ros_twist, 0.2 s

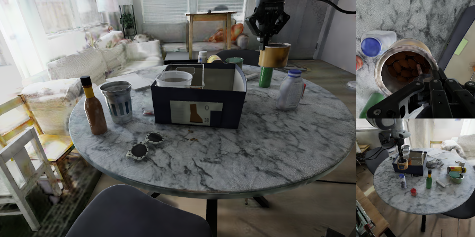R 504 -77 218, -2 1 -100, 63 77 -1, 4. Camera 291 577 340, 57 -65 -50, -77 -64 -4

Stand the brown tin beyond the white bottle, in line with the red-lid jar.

twist: {linear: {x: -0.122, y: 0.247, z: -0.040}, angular: {x: -0.01, y: -0.05, z: -0.01}}
gripper: {position: 0.000}
